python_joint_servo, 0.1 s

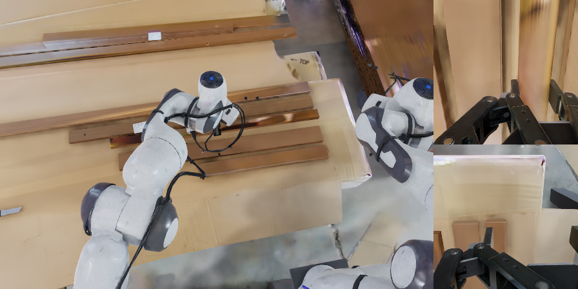R joints -1 -11 -25 -140 -6 130 -112, 411 -537 213, 0 0 -100, -100 2 0, 85. L joints -28 49 -6 -79 3 127 57, 617 -69 54, -2 -2 -100, 100 -3 -2, 36. Camera 97 19 1260, 35 -6 -93, -18 -98 0
right.servo_j([-0.019, -0.188, -0.440, -2.443, -0.106, 2.267, -1.955])
right.gripper.move(0.085)
left.servo_j([-0.485, 0.857, -0.102, -1.373, 0.057, 2.223, 0.987])
left.gripper.move(0.036)

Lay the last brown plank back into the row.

right.gripper.move(0.086)
left.servo_j([-0.516, 0.863, -0.081, -1.358, 0.085, 2.225, 0.945])
left.gripper.move(0.000)
